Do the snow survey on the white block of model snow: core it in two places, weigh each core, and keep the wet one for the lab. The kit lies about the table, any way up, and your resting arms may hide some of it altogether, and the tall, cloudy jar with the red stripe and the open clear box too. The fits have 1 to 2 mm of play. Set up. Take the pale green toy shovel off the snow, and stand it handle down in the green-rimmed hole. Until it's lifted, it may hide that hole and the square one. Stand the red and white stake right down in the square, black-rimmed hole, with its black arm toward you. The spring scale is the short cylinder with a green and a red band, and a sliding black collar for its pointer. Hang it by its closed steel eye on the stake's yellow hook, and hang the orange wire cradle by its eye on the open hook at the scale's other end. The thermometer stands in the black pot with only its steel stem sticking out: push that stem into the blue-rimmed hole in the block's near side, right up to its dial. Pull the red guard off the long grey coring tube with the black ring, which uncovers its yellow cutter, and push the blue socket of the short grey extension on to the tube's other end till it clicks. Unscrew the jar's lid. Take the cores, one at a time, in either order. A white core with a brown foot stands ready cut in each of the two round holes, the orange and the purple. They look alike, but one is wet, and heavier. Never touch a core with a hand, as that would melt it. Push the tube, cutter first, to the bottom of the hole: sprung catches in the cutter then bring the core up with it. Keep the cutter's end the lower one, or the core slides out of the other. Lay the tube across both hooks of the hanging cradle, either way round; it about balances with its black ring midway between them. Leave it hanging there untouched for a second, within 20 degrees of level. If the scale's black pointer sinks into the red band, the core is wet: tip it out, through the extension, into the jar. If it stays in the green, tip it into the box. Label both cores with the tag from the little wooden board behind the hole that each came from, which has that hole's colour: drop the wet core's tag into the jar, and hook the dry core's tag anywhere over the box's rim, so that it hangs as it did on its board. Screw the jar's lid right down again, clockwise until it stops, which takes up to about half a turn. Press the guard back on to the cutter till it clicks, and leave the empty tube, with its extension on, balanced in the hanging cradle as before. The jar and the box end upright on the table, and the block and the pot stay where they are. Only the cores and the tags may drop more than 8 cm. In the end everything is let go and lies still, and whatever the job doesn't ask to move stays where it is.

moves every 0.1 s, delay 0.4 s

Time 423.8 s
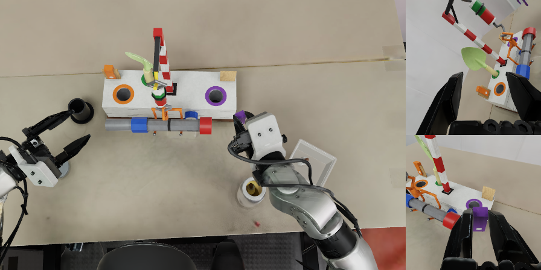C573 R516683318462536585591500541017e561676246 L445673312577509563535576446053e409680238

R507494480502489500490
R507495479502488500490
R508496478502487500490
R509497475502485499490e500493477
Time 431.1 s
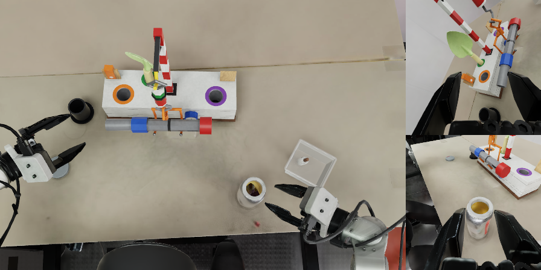C573 R533692282418535545549503587040e560675216 L441681310575532558530561427058e406674238

R497539494506509507511e481523494 L486522497478495509505
R493530492508509508508e481519492 L486522496478494510506
R492522491509509508500 L485524496479493510500
R491514490510509509500 L484525495479492512500
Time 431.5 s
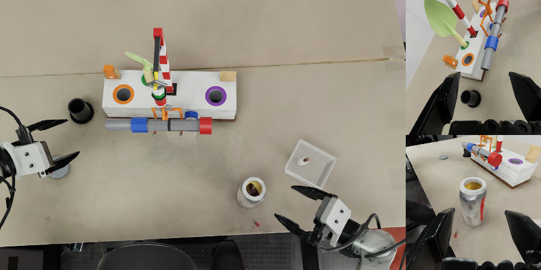C573 R538703281421528554557504582065e556681214 L437688309569552549528543414062e405668240

R491510489510509509500 L483525495480491512500
R494506492506505505500 L482524495480490514505
R496504495502502502500 L482525495480489514505
R497502498 L482524495481489515500
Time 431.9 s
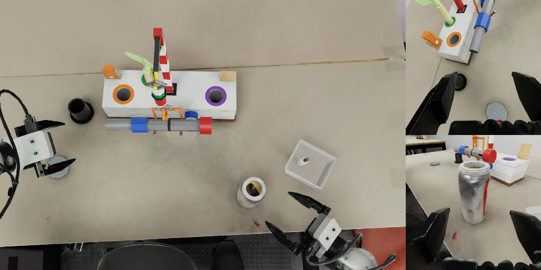C573 R536710279425514564565503576073e550687212 L434693308561568540529528408067e405664243

R497502498e505495499 L482526493481488514500
R497502498e506495499 L482525494482487515500
R497502498 L482524495484486515500
R497502498 L482522495485485516500
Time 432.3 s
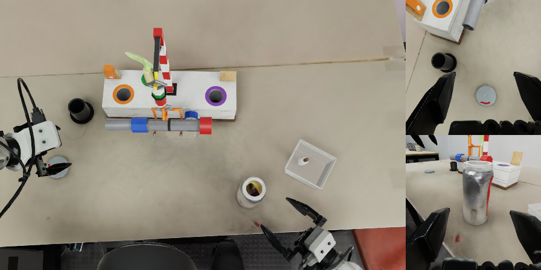C573 R535712277429506570570501571073e545691210 L430700307547583529535512407072e406663248

R497502498 L481521495486484516500
R497501498 L486514497491489511500
R497502499 L486513497493490510500
R497501499 L487511498494490510500e505496510
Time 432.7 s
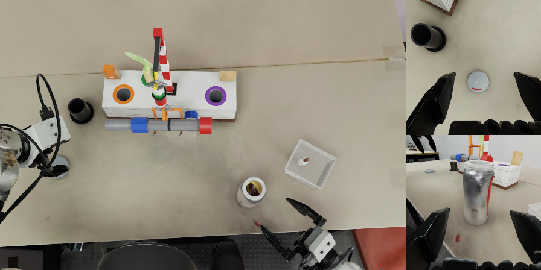C573 R535712277429506570570501571073e546690210 L426707306530594516546501411072e408663254

R497501499 L489510500494489510500e506495512
R497502498 L492508499495492507500
R497502498 L492509497496493506500
R497502498e505496500 L493507499497494506500
